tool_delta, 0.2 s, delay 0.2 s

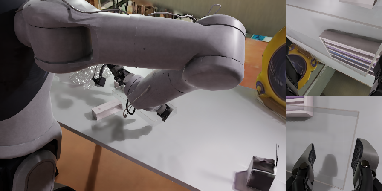R 70 581 729, 29 74 61, 76 21 -62, 62. L -67 576 885, 52 80 -29, -43 54 72, 121. Camera 665, 0 57 82, 100 0 0

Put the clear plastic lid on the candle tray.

R534461538504500495498 L468534484500496495500
